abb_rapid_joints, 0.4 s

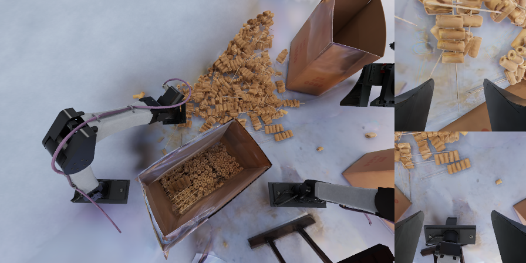R joints -11 86 111 -88 -6 -9, 274 -457 416, 46 2 -89, 0 -100 -2, 87. L joints -43 119 78 -25 -5 -44, 321 106 107, 35 -20 -91, 0 -98 21, 64. Camera 53 6 830, 28 1 -96, 2 -100 -1
T_ROB_R: MoveAbsJ [-11.1,86.3,111.1,-88.2,-6.0,-9.4], vmax, fine, tool0;
T_ROB_R: g_MoveTo 87.0;
T_ROB_L: MoveAbsJ [-42.6,119.3,77.8,-25.1,-5.2,-43.7], vmax, fine, tool0;
T_ROB_L: g_MoveTo 63.6;

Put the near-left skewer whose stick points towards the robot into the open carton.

T_ROB_L: MoveAbsJ [-42.2,127.4,80.9,-24.6,-5.2,-43.6], vmax, fine, tool0;
T_ROB_L: g_MoveTo 63.8;
